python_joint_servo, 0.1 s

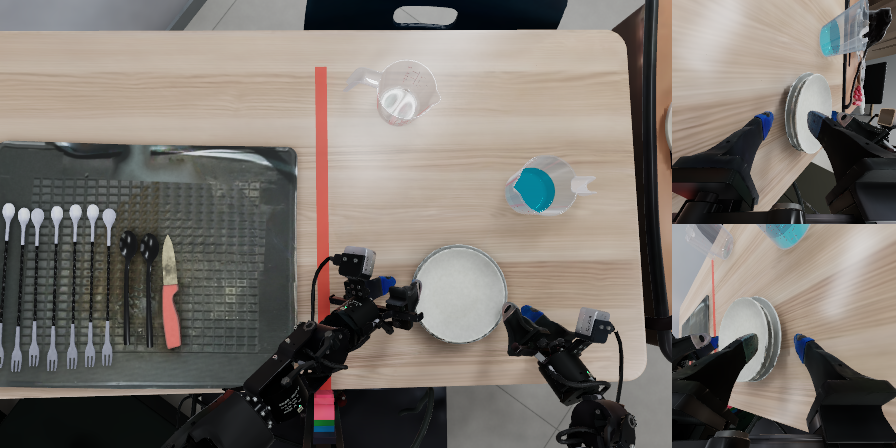R joints -14 31 16 54 61 40 -29, 227 -308 45, 71 32 -63, -14 -81 -57, 44. L joints -16 0 55 54 -69 6 14, 264 -130 47, 40 -68 -61, -10 -70 71, 44. Camera 295 11 857, 7 -4 -100, 1 -100 4
right.servo_j([-0.251, 0.539, 0.277, 0.944, 1.062, 0.697, -0.499])
right.gripper.move(0.044)
left.servo_j([-0.284, 0.000, 0.960, 0.944, -1.206, 0.102, 0.250])
left.gripper.move(0.044)

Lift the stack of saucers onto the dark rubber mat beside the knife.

right.servo_j([-0.220, 0.506, 0.249, 0.918, 1.010, 0.699, -0.453])
right.gripper.move(0.045)
left.servo_j([-0.296, 0.071, 0.974, 0.826, -1.189, 0.062, 0.210])
left.gripper.move(0.045)
